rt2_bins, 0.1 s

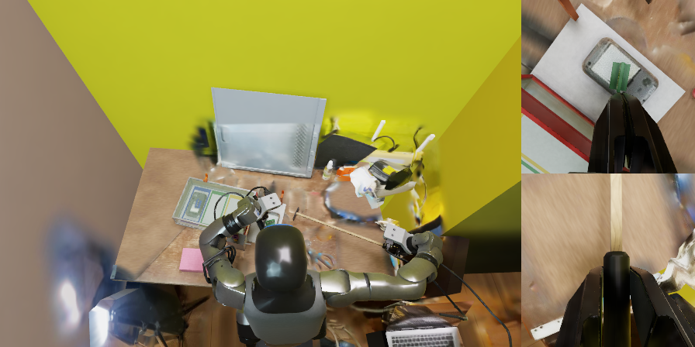R 159 -377 98, 20 38 -90, 88 -47 -1, 18. L 287 36 96, 14 -35 -92, -92 -38 1, 0. Camera -143 41 1156, 50 1 -87, -3 -100 -2

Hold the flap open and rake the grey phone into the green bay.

0 128 128 128 128 128 128 255 128 131 128 120 124 138 255
